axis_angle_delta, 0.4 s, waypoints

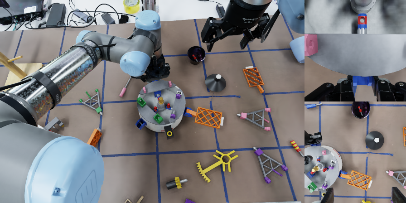R 525 -204 366, 5 2 -100, 3 -100 -2, 87. L 603 -3 72, -9 -2 -100, -23 97 0, 30. Camera 171 -8 803, 42 2 -91, -4 -100 -4

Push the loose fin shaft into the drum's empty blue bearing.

left position: -0.1 1.4 0.0; rotation: -0.01 -0.06 1.00 6.5; gripper: 0.0
